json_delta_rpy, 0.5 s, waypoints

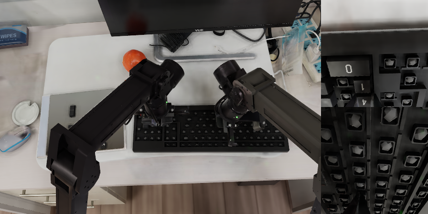R 317 -91 25, 0 24 -97, -100 2 0, 0. L 320 79 27, -8 2 -100, -2 -100 -2, 16. Camera 5 7 867, 40 7 -91, 0 -100 -8

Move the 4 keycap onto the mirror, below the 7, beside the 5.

{"right": {"position": {"x": -1.7, "y": 3.7, "z": -8.0}, "rotation": {"roll": 0.4, "pitch": 0.8, "yaw": 0.7}}, "left": {"position": {"x": 2.6, "y": 0.1, "z": 30.7}, "rotation": {"roll": -0.1, "pitch": -0.1, "yaw": 0.0}, "grip": 0.00}}
